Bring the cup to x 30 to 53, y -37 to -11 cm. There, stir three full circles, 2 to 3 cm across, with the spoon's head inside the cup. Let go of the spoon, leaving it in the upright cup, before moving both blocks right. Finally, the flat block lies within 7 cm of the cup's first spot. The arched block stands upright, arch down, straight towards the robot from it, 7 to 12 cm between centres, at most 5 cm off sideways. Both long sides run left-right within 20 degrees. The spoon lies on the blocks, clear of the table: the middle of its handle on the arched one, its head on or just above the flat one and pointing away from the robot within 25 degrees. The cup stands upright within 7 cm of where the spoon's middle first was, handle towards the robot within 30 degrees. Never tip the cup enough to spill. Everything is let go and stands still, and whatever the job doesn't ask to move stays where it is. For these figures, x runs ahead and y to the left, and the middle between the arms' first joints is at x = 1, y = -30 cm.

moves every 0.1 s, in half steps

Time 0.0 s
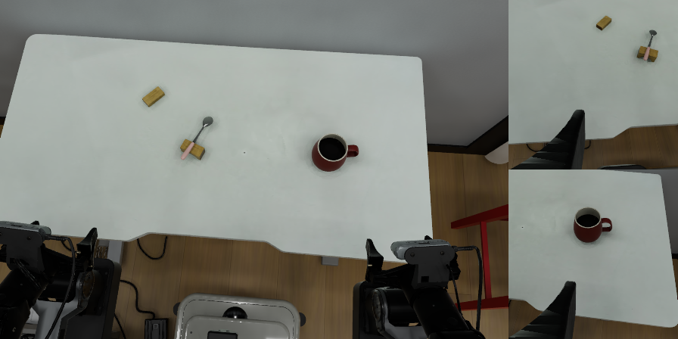C573 R566700279492566575600503507100 L416702284511566574599497488100

R500500508492498496500 L501494520500500500460
R499500516486494493500 L502490540498500500460
R498500540471486488500 L507486584498500500460
R498500562461480482500 L511484620498502502472
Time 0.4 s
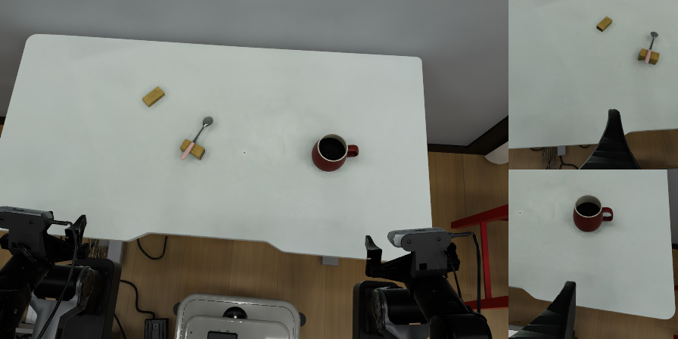C573 R566700282492575566599501511100 L417701292511569572599497488048

R495506592455472479500 L516496643498504502485
R496514612451466477500 L521508653500506502500
R493530625455462477500 L531530653500508502500
R487542629459462480500 L536546648502510504500
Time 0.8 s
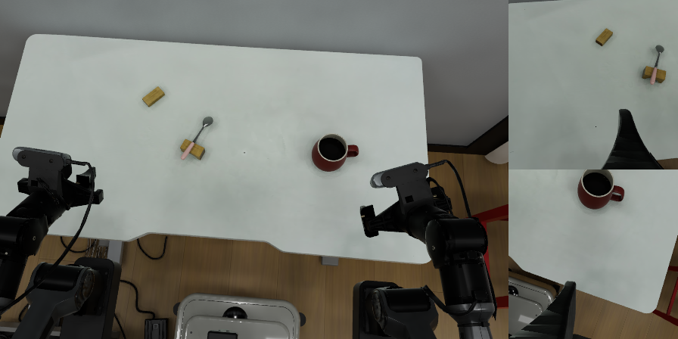C573 R565703300493592540595494530100 L420705316512572569599498484039

R483558627465464484500 L544566636502514504500
R481566623471464486500 L551578625502514502500
R481578617475464485500 L560594607502516500500
R478584611477464487500 L565604592500518500500
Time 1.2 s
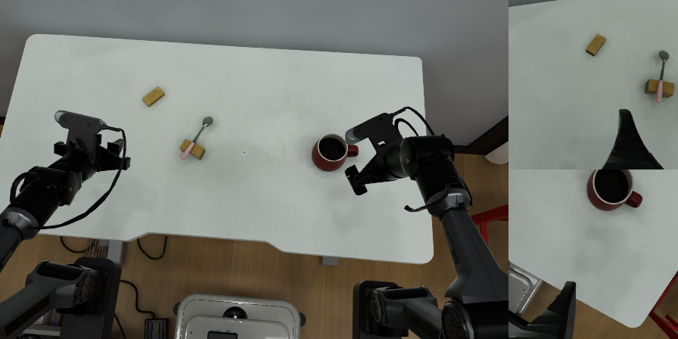C573 R561715320494598519587496549100 L428721335516574565597500476039

R476594602481464489500 L570614572502520500500
R475600596483466489500 L573618558502520500500
R473606588485466491500 L578622538504522500500
R473610582485466491500 L579626522502524500500
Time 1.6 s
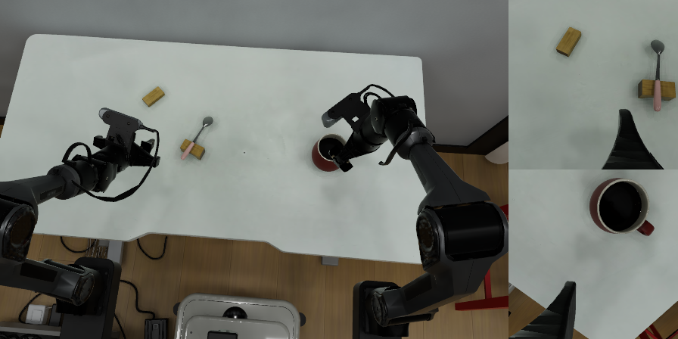C573 R556732336496600508577498564100 L440742342523576560594500465039

R472612570488468493500 L576620504502524500500
R471610562490470493500 L573616488502524500500
R477588545494476494500 L559588487504520498500
R484566533496480494500 L547564489506516498500
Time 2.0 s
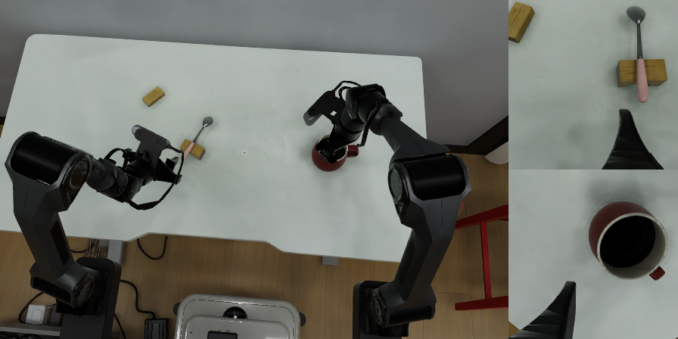C573 R552750345499600501566500575100 L450762339530578555589499454039

R491534517498488496500 L528530498506510498500
R496516508500492498500 L518510503506506498500
R500506504 L510500505
R502504502 L508498506
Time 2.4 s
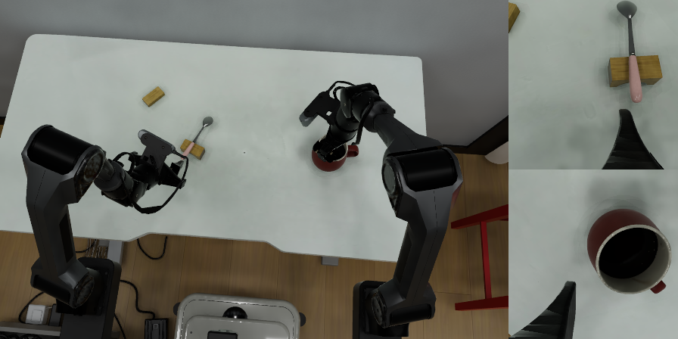C573 R551752346499600500564500577100 L452765339532577556588499452039

R502504502 L506498506
R502504502 L506498506
R502504500 L506498504
L504498502
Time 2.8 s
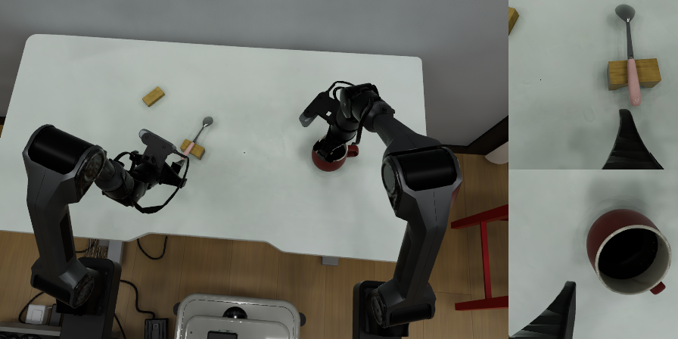C573 R551753346500600500563500578100 L453764339532576556587499451039

hold
hold
hold
R502518502500492500500 L504520508
R504538504500484500500 L509538518
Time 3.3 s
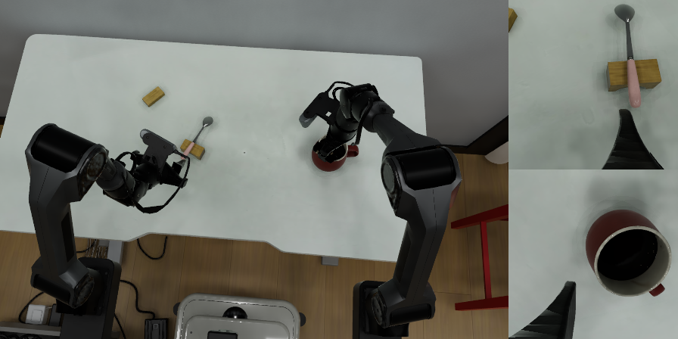C573 R551754347500600501561500579100 L453766340532576556587499451039

R504564506498484500500 L516558531
R504582504498490500500 L522570541
R502570504 L520560539
R504552504 L518544531
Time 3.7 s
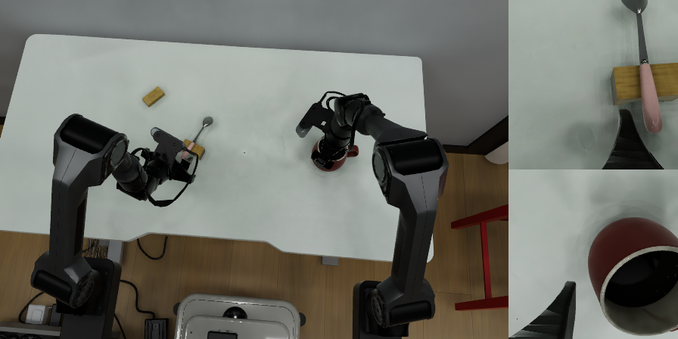C573 R551766347500600499555501583100 L457777346533576556587499450039

R504526504 L509520518
R504510504 L502508508
R504502502
R504500502
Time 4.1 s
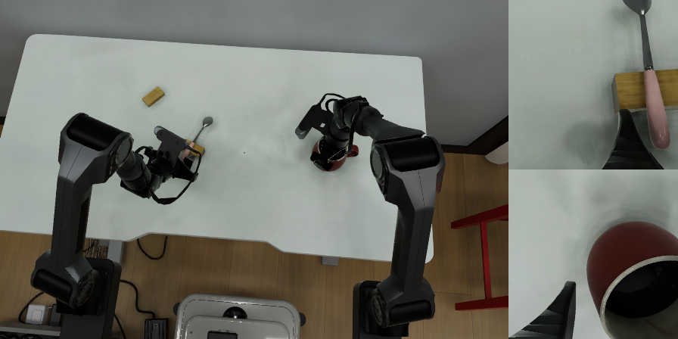C573 R551768347499600500555501583100 L458779347533576556587499450039

R504500500
R504500500
hold
hold
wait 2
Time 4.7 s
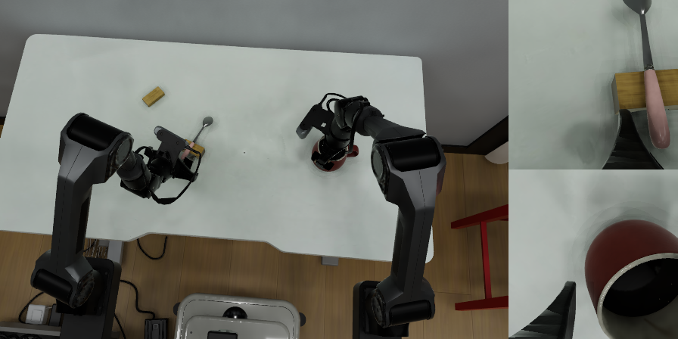C573 R551768347499600500556500583100 L458779347533576556587499450039

R500500500500500500460 L500500500500498500461
R500500500500500500460 L500500500500498500461
R500500500500500500460 L500500500500498500477
R500500498500500500460 L500500500500500500490
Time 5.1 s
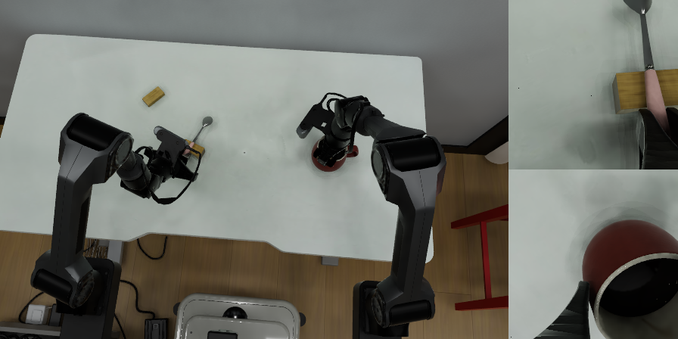C573 R551768348499600500556500583082 L458779347533576556587499451012

R500500498500500500460 L500500500500500500490
R500500498500500500460 L500500500500500500490
R500486498500506500490 L500478498
R500474498500514500490 L500458498
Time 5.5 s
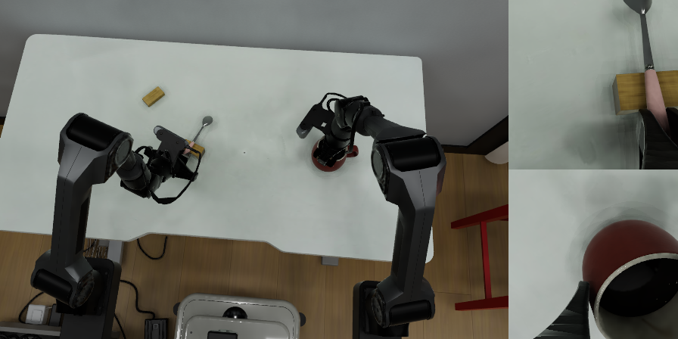C573 R551768347499600500557500582083 L458777348533576557587499451012

R477458491500528500490 L482422499
R457442490500540500490 L464396496
R421444488502552500490 L452408495
R391450492504558502490 L452432493
